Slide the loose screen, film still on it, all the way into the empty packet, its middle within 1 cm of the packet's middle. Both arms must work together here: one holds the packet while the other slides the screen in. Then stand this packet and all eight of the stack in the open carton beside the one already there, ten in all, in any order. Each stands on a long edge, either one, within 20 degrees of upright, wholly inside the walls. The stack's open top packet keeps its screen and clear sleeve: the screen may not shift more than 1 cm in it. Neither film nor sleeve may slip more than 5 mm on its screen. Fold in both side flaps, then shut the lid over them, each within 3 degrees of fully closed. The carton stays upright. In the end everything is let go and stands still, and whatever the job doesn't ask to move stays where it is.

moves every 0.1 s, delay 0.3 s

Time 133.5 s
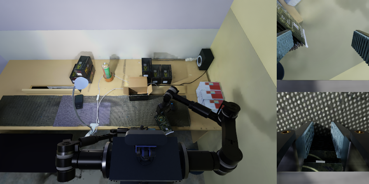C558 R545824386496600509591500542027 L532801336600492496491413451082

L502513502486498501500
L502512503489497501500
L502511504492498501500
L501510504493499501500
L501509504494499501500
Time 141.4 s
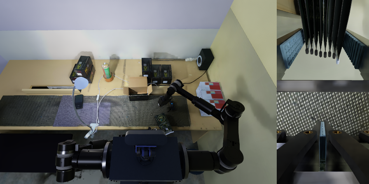C558 R546813399490599514593504538000 L550820342600501509501400500054

L500500500500500500493
L500500500500500500493
L500500500500500500493
hold
hold
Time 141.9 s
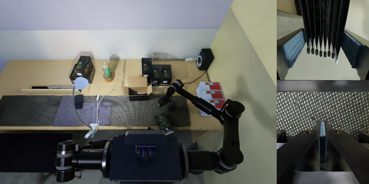C558 R546813399490599514593504538000 L550820342600501509501400500051

hold
R502497504501502502500 L500498500
R504493509502503503500 L499496500
R504495507502502502500 L499497500
R503494506502501502500 L499493500
R504492509502502502500 L498488500
R503495507 L499491500
R503495506501502502500 L498491500
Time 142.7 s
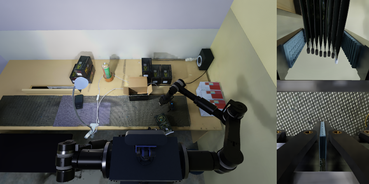C558 R548811402487598517593506535000 L549819342600502509502400502051

R504493508502502503500 L498487500
R505493509502502503500 L498487500
R505492509502503502500 L497488498502500500490
R504491510502503503500 L497488495504500501490
R504491511503502503500 L496488495504500502490
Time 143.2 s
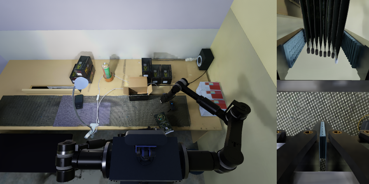C558 R550808406485597520594508532000 L548814342600502510502400502051

R506491511503503503500 L496488495504500502490
R504495507 L498492497503500501490
R504494507501502502500 L496492501509501502490
R504492508502502502500 L494490504516502504490
R503495506 L495493503511501503490
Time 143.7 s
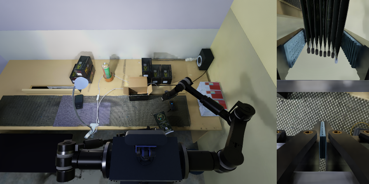C558 R553803411481595525595511528000 L547808340599504510504400497050

R503495506501502502500 L495496506511501502490
R504492509502502503500 L495497509516502503490
R503494507 L497497506511502502490
R503495507501502502500 L496499507511502502490
R504493509502503503500 L495500510516502503490
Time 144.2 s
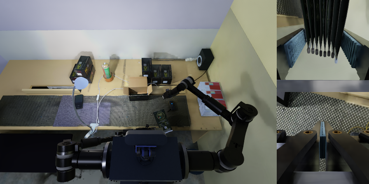C558 R554800415478593529596514526000 L544805343599507508509404472050

R504495506 L496500507511501502490
R503494506501501502500 L496500507511501502490
R504492509502502502500 L495501511516502503490
R503495507 L497501508511502502490
R503495506501502502500 L497501507510502502490
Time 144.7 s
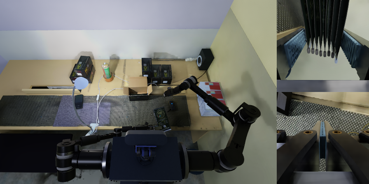C558 R555797418475592532596518524000 L542805347599509507512413453050

R504492509502502503500 L496502509513502503490
R505493509502502503500 L496502509512502503490
R503497504 L495502510512503502490
L495502512515503503490
L496502509511502502490
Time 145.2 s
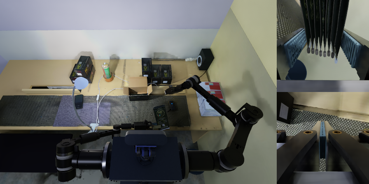C558 R558794422473590536596520521000 L540806351599512506513424436050

L496502508511502502490
L495503511515503503490
L497502509511502502490
L496502509511502502490
L495503510514503503490
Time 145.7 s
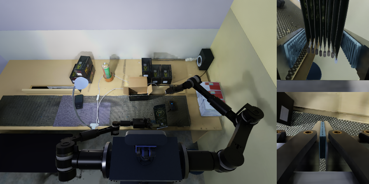C558 R558793422473589536596521520000 L537808357599516504513444418050

L496502509511503502490
L496502509511503502490
L495504511514503503490
L496503509511502503490
L497503508510502502490
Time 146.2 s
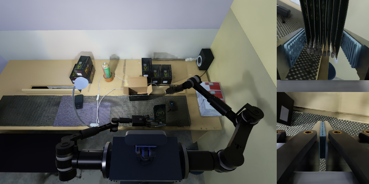C558 R558793422473589536596521520000 L535809361598519503511461409050

L496504509510503502490
L496503509509503502490
L498502506508502502490
L498502505507501501490
L497503506507502501490
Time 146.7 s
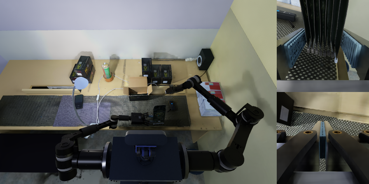C558 R558793422473589536596521520000 L532812367597523503507483402050

L498503505505502502490
L498503504505501502490
L498502505505501501490
L498502504505501501490
L499501503504501501490
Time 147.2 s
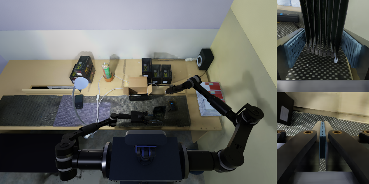C558 R558793423473589536596521520000 L531813370597526503505494400050

L500502501
L500503500
L500503500
L501502500
L501502500
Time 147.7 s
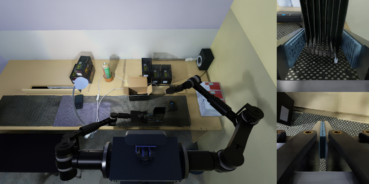C558 R558793423473589536596521520000 L531815371596527503503499400050

L500502500
L500502500
hold
L501501499
L501501499
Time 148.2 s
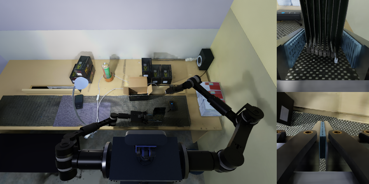C558 R558793423473589536596521520000 L531816371596527503503499400050

L500502500
L500502500
L500502500
L500502500
hold
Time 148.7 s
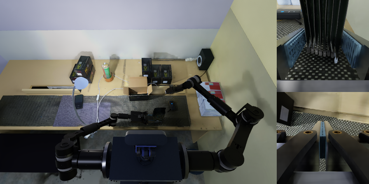C558 R558793423473589536596521520000 L531817371596527503503499400050

L500502500
hold
hold
hold
hold
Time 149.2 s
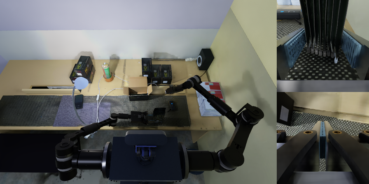C558 R558793423473589536596521520000 L531817371596527503503500400050

L501500500500500500514
L501500500500500500509
L500500500500500500506
hold
hold
hold
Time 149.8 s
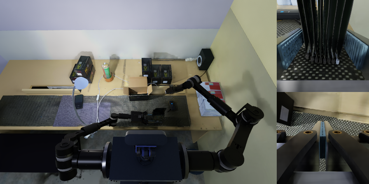C558 R558793423473589536596521520000 L531817371596527503503500400058

hold
hold
L500496500
L500493500
L500491500
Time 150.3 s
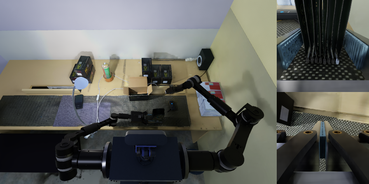C558 R558793423473589536596521520000 L531817371596527503503500400058

L499490500
L498488500500500502500
L497487500500500504500
L498492500
L498492501501500503500
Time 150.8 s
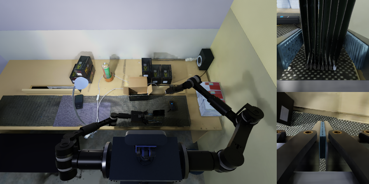C558 R558793423473589536596521520000 L531813370596526502502499400058

L497489501500500504500
L497491500
L497491500500500503500
L497488500500500504500
L498491501
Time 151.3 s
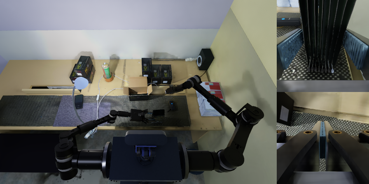C558 R558793423473589536596521520000 L530807370595532502502500400058

L497491501501500503500
L497488500500500504500
L498490500
L498491501501500503500
L497488500500500504500
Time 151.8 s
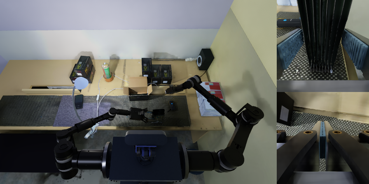C558 R558793423473589536596521520000 L529802370592538502502499400058

L498491500
L499497501
hold
hold
hold
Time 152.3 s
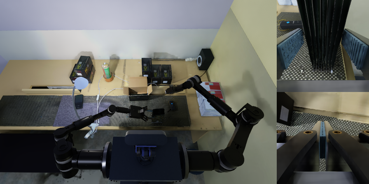C558 R558793423473589536596521520000 L528797371591542502503500400058

hold
L500500500500500500493
L500500500500500500493
L500500500500500500486
L500500499500500501486
L500500500500500501486
L499500500500500500486
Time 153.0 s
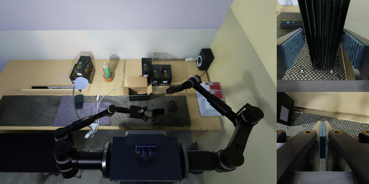C558 R558793423473589536596521520000 L528797371591542502503500400053

L500500500500500500493
L500500500500500500493
L500500500500500500493
hold
hold
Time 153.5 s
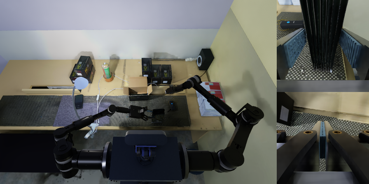C558 R558793423473589536596521520000 L528797371591542502503500400050

hold
L500498500
L500496500
L500492500
L500489500
L500487500
L500486500
L500487500
L501491501508502502490
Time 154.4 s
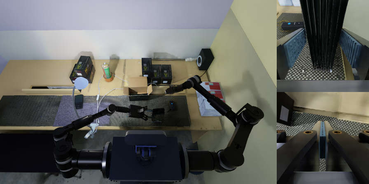C558 R558793423473589536596521520000 L528793371590543503503500400050

L502494501515505504490
L503495500518506504490
L503495501518505504490
L503495501517505504490
L503494501517506505490
